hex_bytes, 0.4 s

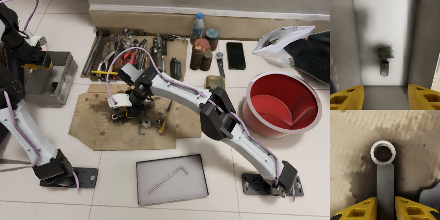R -172 701 354, -52 84 -14, -36 -6 93, 19. L -511 584 500, 0 100 6, 100 0 -2, 45. Camera 722, -2 89 46, 100 2 0

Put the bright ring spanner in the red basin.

8D08046177DE8167F9FFF800800800800800800834
